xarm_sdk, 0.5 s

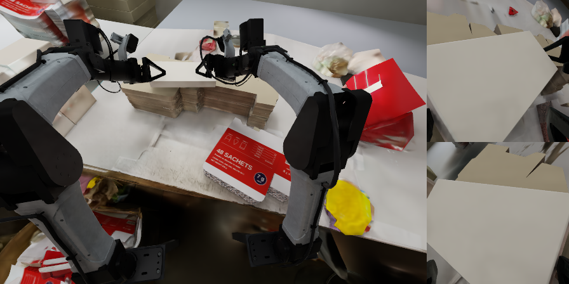R 567 -44 213, 51 70 -50, 49 -71 -50, 98. L 556 149 218, 52 -73 -45, -56 -68 48, 98. Camera 68 1 551, 50 -9 -86, -10 -99 5
right.set_servo_cartesian([567.4, -43.7, 212.6, -134.7, -45.3, -1.0])
right.set_gripper_position(850)
left.set_servo_cartesian([556.0, 149.0, 218.4, 133.2, -49.3, -0.3])
left.set_gripper_position(850)

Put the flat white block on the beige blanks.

right.set_servo_cartesian([568.2, -1.9, 198.6, -131.6, -45.7, 2.0])
left.set_servo_cartesian([563.1, 136.6, 198.7, 129.0, -49.7, -1.2])
